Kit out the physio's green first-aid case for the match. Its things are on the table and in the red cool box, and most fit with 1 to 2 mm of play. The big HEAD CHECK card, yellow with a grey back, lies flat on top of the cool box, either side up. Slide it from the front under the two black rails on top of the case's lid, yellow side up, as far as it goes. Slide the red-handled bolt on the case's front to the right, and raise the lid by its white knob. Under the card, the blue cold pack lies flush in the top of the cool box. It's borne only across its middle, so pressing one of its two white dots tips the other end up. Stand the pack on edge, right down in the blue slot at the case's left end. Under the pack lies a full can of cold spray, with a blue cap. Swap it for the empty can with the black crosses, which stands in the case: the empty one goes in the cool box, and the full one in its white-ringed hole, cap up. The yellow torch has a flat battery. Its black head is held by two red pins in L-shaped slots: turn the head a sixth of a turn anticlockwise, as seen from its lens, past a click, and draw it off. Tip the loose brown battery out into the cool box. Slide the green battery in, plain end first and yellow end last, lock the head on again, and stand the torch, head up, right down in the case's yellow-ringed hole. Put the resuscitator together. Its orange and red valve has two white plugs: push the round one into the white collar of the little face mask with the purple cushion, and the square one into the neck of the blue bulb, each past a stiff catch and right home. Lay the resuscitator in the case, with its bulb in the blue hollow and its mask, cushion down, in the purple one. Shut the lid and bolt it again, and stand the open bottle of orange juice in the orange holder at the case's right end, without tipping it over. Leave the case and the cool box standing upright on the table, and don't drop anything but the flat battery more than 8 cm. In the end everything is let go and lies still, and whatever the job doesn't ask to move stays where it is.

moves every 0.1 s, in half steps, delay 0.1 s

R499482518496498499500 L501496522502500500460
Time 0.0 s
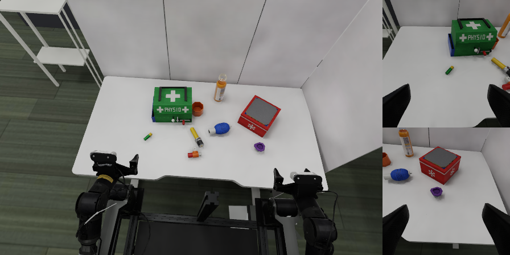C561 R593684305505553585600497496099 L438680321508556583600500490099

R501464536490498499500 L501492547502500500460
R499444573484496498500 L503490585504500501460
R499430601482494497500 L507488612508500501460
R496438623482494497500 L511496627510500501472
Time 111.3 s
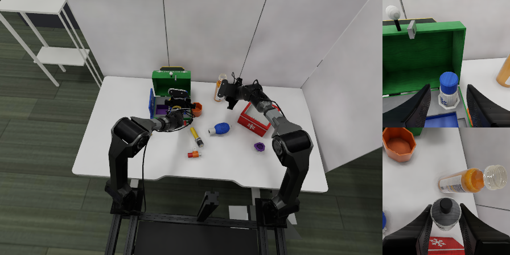C561 R550702405482584552529454584034 L493703407514542590598504482046

R613498460481460426490 L636458444500564516500
R615508461480460428490 L641468434503568521500
R615514463480460428490 L639472426505570523500
R615524463481460426490 L630480412506572529500
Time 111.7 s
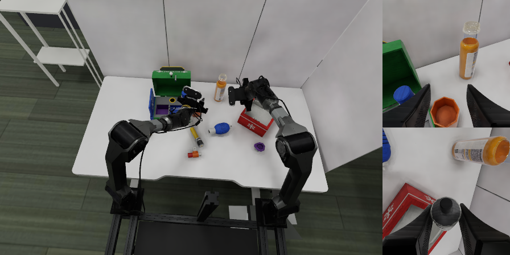C561 R567700400504590543490458590034 L514697400539544581587511452046

R617536461479462426490 L624484403505572533500
R617548459479462426490 L609494395507572537500
R617552461479462426490 L598502389508572542500
R608558468482464433490 L578516386509572546500
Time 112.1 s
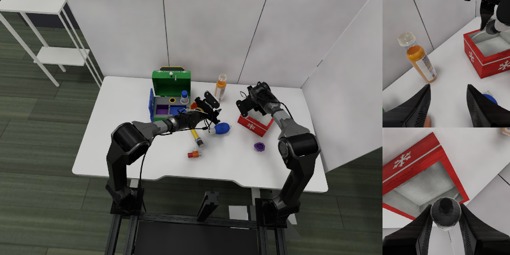C561 R584705394530588538456478587034 L535696385559552562559526423046

R599560476485464437490 L566526385511570550500
R567558486492476458490 L545538389512568554500
R541554494496486475490 L530548393511564558500
R520550499500496490490 L509560402511560562500
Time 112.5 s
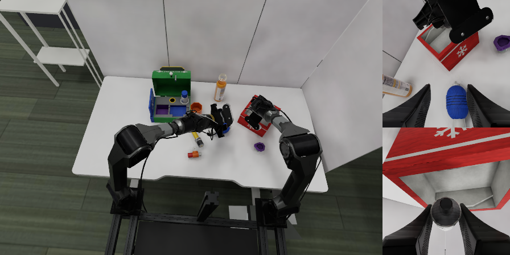C561 R596713390548578540437499577034 L546699367564565542517541410046

R512552500497500493490 L495564410513558565500
R510554498497502495490 L479566422515554565500
R512554498497502495490 L470564431516552567500
R511554496497502495490 L458560445518548567500
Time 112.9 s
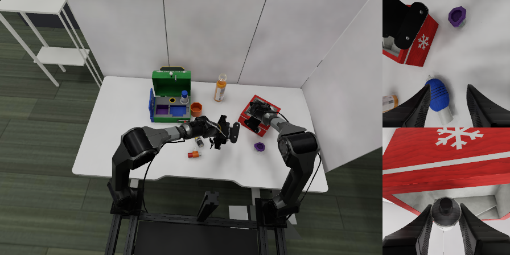C561 R597719391548577541435500576034 L547709353550582529474546415046

R511554496497502495490 L450556454520546568500
R511540496495502495490 L443550465520544570500
R511528496495502495490 L437544472522540570500
R513518494495502495490 L434536482522536570500
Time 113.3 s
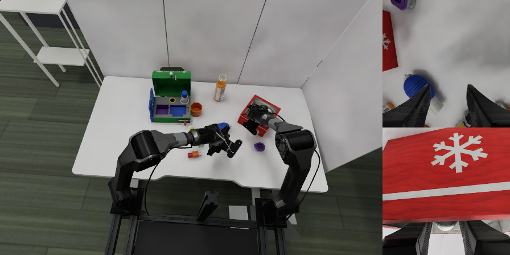C561 R597724391548577542435499576034 L540719345525593528439538431046

R511516494497502495490 L431530490524534568500
R511516494497502495490 L432520498526532569500
R511516494495502495490 L433514502526530569500
R511512496 L436516511525526564500
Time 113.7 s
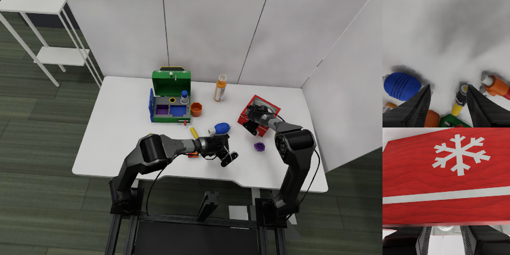C561 R597725391548577542435500576034 L530725344498592539417520448046

R509508495 L437522517523522560500
R507506497 L450530523516514541500
R505504497 L462534525509506524500
R505504497 L472526514502502512500
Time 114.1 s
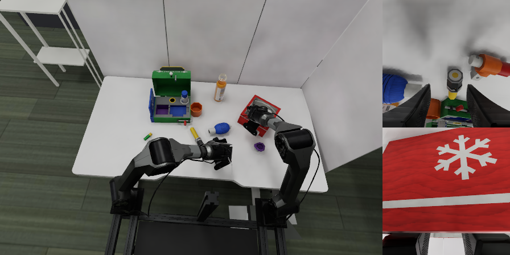C561 R597726391549577541435501576034 L522729347480584550409503459046

R503504496 L479516507501502508500
R503502496 L484508502499502506500
L486506498499502506500
L486506498499500506500
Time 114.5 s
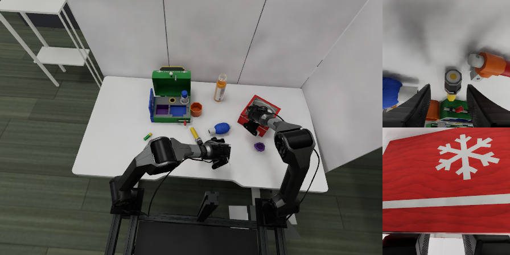C561 R598726391550577540436502576034 L521731348479584550408501460046

L486504498501500508500
L488502498501500506500
L490502499
L492502499
